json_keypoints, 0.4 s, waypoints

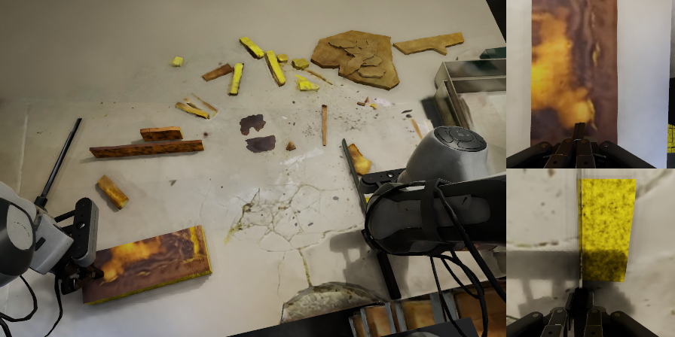R 250 -292 25, -23 7 -97, 0 -100 -7, 17. L 307 323 57, -24 -19 -95, -97 -6 25, 0. Camera 147 21 772, 43 -8 -90, -19 -98 0
{"right": {"points": [277.1, -300.5, 141.6, 249.7, -273.5, 26.4, 249.8, -310.5, 23.7]}, "left": {"points": [335.4, 346.3, 171.6, 297.0, 322.8, 59.9, 316.8, 323.9, 54.7]}}

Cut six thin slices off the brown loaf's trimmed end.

{"right": {"points": [276.7, -304.3, 142.9, 250.2, -286.0, 26.8, 250.6, -306.4, 25.3]}, "left": {"points": [346.9, 345.1, 161.1, 309.6, 318.3, 49.8, 329.3, 319.4, 44.7]}}
